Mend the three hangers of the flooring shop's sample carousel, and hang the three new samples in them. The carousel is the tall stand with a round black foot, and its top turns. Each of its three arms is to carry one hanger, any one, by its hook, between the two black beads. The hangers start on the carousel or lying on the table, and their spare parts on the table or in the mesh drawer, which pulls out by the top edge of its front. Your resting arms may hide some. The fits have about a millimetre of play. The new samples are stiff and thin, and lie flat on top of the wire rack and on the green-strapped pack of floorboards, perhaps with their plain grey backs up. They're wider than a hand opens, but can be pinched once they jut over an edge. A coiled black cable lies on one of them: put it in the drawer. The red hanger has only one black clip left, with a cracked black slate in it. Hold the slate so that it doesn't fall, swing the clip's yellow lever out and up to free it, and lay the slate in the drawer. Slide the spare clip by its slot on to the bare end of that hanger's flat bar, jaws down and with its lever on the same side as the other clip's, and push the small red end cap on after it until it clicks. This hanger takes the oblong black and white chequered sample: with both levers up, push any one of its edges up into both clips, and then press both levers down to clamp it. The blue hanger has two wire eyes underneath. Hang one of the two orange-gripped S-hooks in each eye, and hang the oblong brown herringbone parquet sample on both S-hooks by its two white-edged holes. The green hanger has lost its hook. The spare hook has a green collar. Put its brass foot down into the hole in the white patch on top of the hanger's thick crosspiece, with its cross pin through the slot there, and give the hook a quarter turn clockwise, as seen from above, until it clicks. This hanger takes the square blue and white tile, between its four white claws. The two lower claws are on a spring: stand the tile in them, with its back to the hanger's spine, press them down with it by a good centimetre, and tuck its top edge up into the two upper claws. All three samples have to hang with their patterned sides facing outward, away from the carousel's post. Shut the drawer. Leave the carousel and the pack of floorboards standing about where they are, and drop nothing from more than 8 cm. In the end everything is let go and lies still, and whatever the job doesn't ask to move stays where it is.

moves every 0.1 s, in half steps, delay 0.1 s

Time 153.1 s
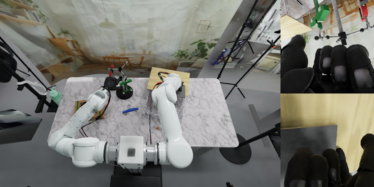C558 R576768442487545588433430526045e534672353 L464725410546581537505456590036e382733309

R504442496500506511500
R512446490505512521500
R519468477508518529500
R523490458507522531495e543452486
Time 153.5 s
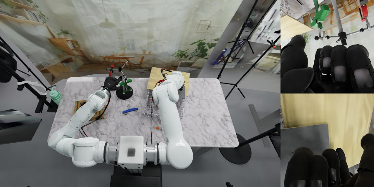C558 R577760439487541590446421529045e536664350 L464725410546581537505456590037e382733309

R518490454507524531495e543452483
R512492446507526531494
R511492442507526528495
R508492433505528527494
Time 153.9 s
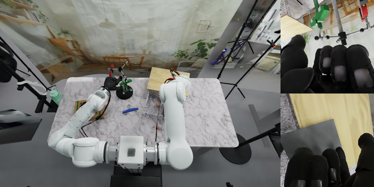C558 R580759429496535594470410532038e543655347 L464725410546581537505456590037e382733309

R503490429505528527500
R500494426505530524493
R499498425506532522495
R492510432506532520500
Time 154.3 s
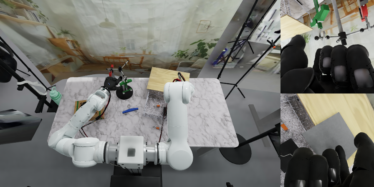C558 R581758415510531594493406532029e546648342 L464725410546581537505456590037e382733309

R492522438506532520500
R490540455508530518500e533502500
R493548472508528515500e534516510
R491540483503520511500
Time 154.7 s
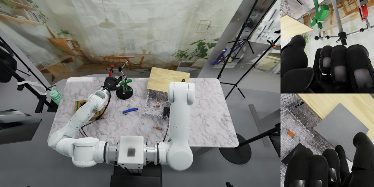C558 R580764406528528592511404525029e549647341 L464725410546581537505456590037e382733309

R494534495503514508500
R497530506506510505500
R499530507504508504500
R499524504503508503500
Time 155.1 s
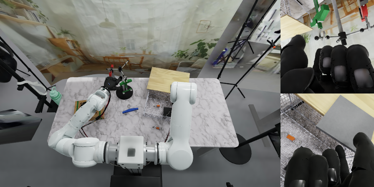C558 R579770406534527590517404522029e552650344 L464725410546581537505456590037e382733309

R499518504504508501500
R497516506504506501500
R499516504503504503500
R500514506503504503500
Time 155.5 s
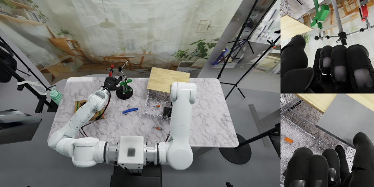C558 R579773406538525589520404519029e553654346 L464725410546581537505456590037e382733309

R502514504503506503500
R499508504
R500502503
hold
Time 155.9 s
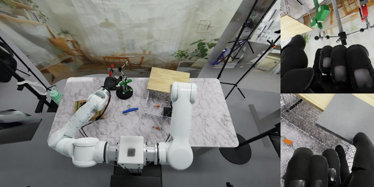C558 R578775407540525588521404517029e554655347 L464725410546581537505456590037e382733309

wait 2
R496500516501498499500
R490500526
R487500526500496500500
R489500520
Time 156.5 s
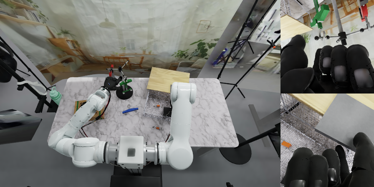C558 R577775411539524589521404517029e554656347 L464725410546581537505456590037e382733309

R496500516
R499500516
R503500514
R505502515
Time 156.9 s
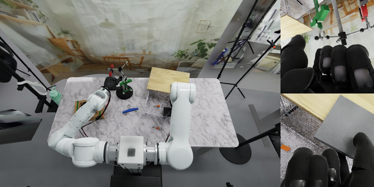C558 R577775414538524589521404517029e554657348 L464725410546581537505456590037e382733309

R506502514
R505500510
R504500504500498500472
R501502501500498500472
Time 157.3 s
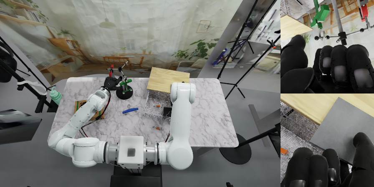C558 R578775416538524589520404517007e554658348 L464725410546581537505456590037e382733308

hold
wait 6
R498476493 L500506492490502488500
R495452487 L500512486479506478500
R482442484496504504496 L495516485475506474500
